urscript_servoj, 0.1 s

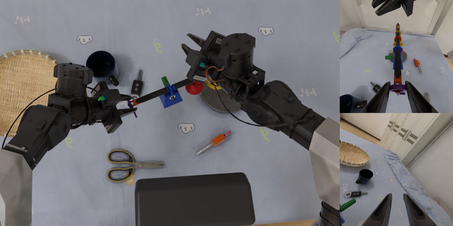R joints 38 109 -103 5 -10 -49, 494 -37 321, 76 46 -45, 64 -49 59, 23. L joints -20 99 -84 27 -29 44, 384 115 229, 23 -68 -70, -94 -33 0, 28. Camera 168 32 1002, 23 -2 -97, -8 -100 0
servoj([0.6599, 1.8959, -1.7941, 0.0890, -0.1776, -0.8636]) # right
rq_move(194) # right
servoj([-0.3480, 1.7329, -1.4731, 0.4709, -0.5048, 0.7685]) # left
rq_move(179) # left

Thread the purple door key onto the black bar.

rq_move(193) # right
servoj([-0.3980, 1.7827, -1.5391, 0.4735, -0.4776, 0.7290]) # left
rq_move(255) # left
